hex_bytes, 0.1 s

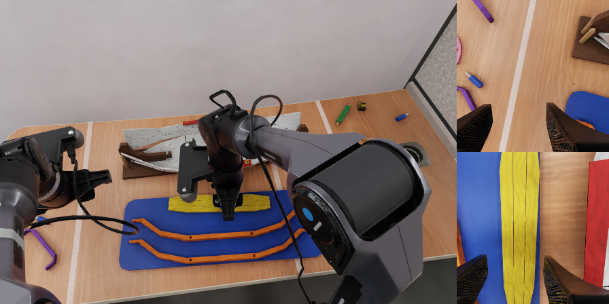R -3 597 299, 1 100 -1, -2 1 100, 54. L -289 527 260, -17 94 29, 93 6 36, 51. Camera 646, 0 83 56, 100 0 0

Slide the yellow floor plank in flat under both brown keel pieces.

8177F3817800800800767800800800800800800805
